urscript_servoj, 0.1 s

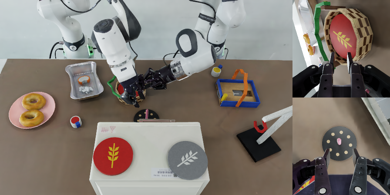R joints 18 6 16 -126 16 153 -40, 513 -34 124, 20 34 -92, 87 -49 1, 45. L joints -74 5 34 -137 -88 137 -140, 389 -14 76, -5 -78 -63, 8 62 -78, 26. Camera 1059 -40 887, -59 4 -80, 2 100 3
servoj([0.3098, 0.0972, 0.2725, -2.1934, 0.2734, 2.6649, -0.6902]) # right
rq_move(124) # right
servoj([-1.2932, 0.0840, 0.5898, -2.3853, -1.5279, 2.3839, -2.4368]) # left
rq_move(179) # left

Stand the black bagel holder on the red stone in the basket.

servoj([0.3164, 0.1994, 0.2956, -2.1097, 0.2919, 2.6935, -0.7567]) # right
servoj([-1.2440, -0.1058, 0.6364, -2.4676, -1.2867, 2.3715, -2.4045]) # left
rq_move(180) # left
